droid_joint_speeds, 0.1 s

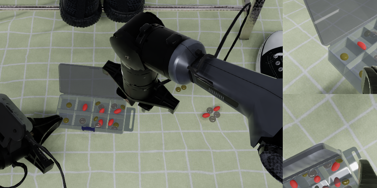R joints 44 120 -90 -2 64 79, 302 -19 53, 0 -1 -100, -55 -83 1, 21. L joints -6 112 -10 40 -70 5, 270 144 31, 61 -65 -45, -72 -69 1, 0. Camera 12 -1 714, 42 -3 -91, -1 -100 2

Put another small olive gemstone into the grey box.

[-0.26, -0.03, 0.12, 0.01, -0.05, 0.27, 0.78, 0.00, -0.06, -0.01, 0.02, 0.07, -0.05, 1.00]
